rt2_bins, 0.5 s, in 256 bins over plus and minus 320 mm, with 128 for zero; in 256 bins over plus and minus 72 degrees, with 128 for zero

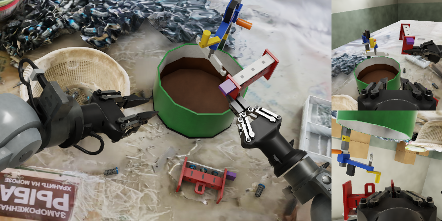R 465 -61 235, 84 53 7, -51 83 -22, 5. L 422 102 246, 46 -78 -42, -86 -50 -2, 31. Camera 9 197 851, 55 -17 -82, -9 -99 14

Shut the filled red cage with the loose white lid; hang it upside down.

0 128 126 130 128 128 128 255 128 128 128 128 128 128 163
